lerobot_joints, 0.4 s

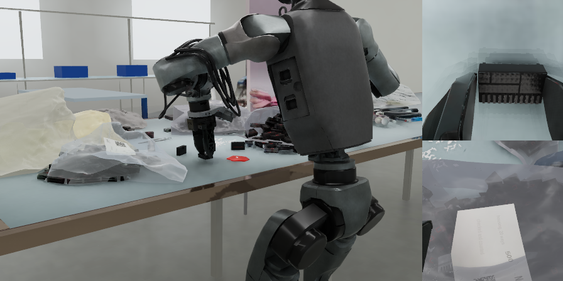R joints -9 -47 -48 -39 7 81 76, 243 -272 184, 73 33 -60, 40 -92 -2, 82. L joints -59 60 -64 -31 5 62 -70, 210 120 22, -5 -12 -99, -99 15 3, 37. Camera -640 752 242, 78 -60 -18, -61 -79 0
{"right_j1.pos": -9.0, "right_j2.pos": -46.8, "right_j3.pos": -47.9, "right_j4.pos": -39.0, "right_j5.pos": 7.2, "right_j6.pos": 80.5, "right_j7.pos": 76.4, "right_grip.pos": 100, "left_j1.pos": -58.9, "left_j2.pos": 59.8, "left_j3.pos": -63.8, "left_j4.pos": -31.4, "left_j5.pos": 4.6, "left_j6.pos": 62.0, "left_j7.pos": -69.6, "left_grip.pos": 46}

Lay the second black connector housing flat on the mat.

{"right_j1.pos": -9.0, "right_j2.pos": -46.8, "right_j3.pos": -47.9, "right_j4.pos": -39.0, "right_j5.pos": 7.2, "right_j6.pos": 80.5, "right_j7.pos": 76.4, "right_grip.pos": 100, "left_j1.pos": -61.5, "left_j2.pos": 58.2, "left_j3.pos": -69.1, "left_j4.pos": -30.6, "left_j5.pos": 8.7, "left_j6.pos": 65.8, "left_j7.pos": -69.5, "left_grip.pos": 33}
